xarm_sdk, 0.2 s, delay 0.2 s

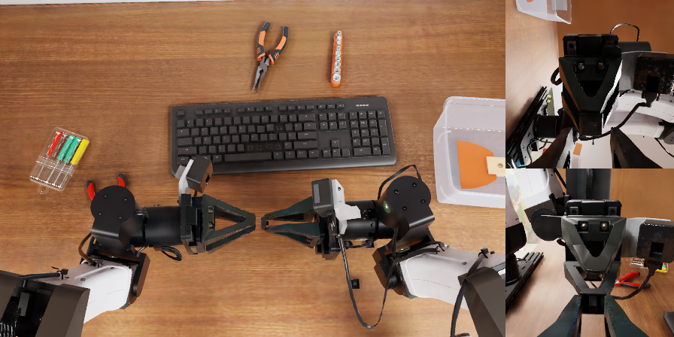R 217 -8 186, 0 100 -1, 100 0 -2, 16. L 218 30 187, 1 -100 0, 2 0 100, 26. Camera 27 35 897, 36 -2 -93, -3 -100 1
right.set_servo_cartesian([217.1, -7.6, 185.8, -109.4, -88.9, 19.7])
right.set_gripper_position(143)
left.set_servo_cartesian([218.4, 29.7, 186.6, 90.1, 1.1, 0.4])
left.set_gripper_position(233)

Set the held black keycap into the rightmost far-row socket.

right.set_servo_cartesian([216.8, -7.6, 185.9, -109.4, -88.9, 19.7])
right.set_gripper_position(107)
left.set_servo_cartesian([217.0, 22.7, 186.8, 90.0, 1.0, 0.4])
left.set_gripper_position(243)
